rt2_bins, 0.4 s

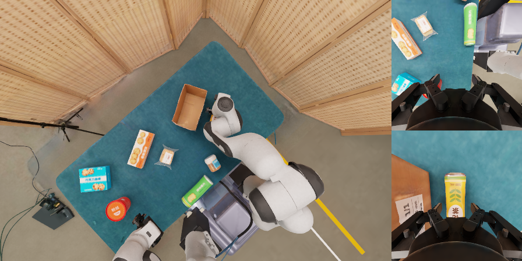R 489 -382 68, 0 0 -100, -84 -54 0, 77. L 324 240 297, -3 -1 -100, -100 1 3, 85. Camera 468 -185 1191, 3 -3 -100, -68 -73 0

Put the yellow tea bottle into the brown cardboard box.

0 128 128 122 128 127 128 149 128 128 128 128 128 128 0
